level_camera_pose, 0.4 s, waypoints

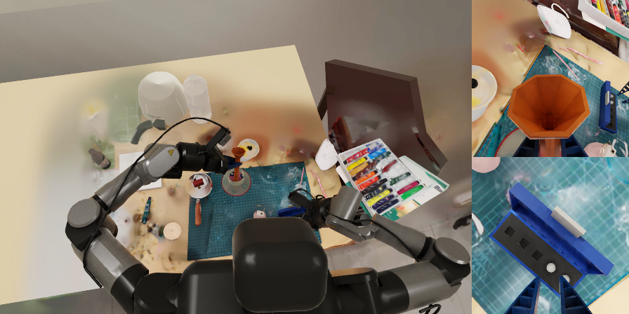R 235 1161 257, -23 96 14, 54 0 84, 17. L -4 1028 420, 80 57 18, 46 -40 -79, 16. Camera 1217, -1 92 39, 100 1 0
R559790314477596514554500584017 L499757355580557518546460421016

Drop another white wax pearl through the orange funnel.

R558797315477596514554500584018 L499757355580557518546460421000
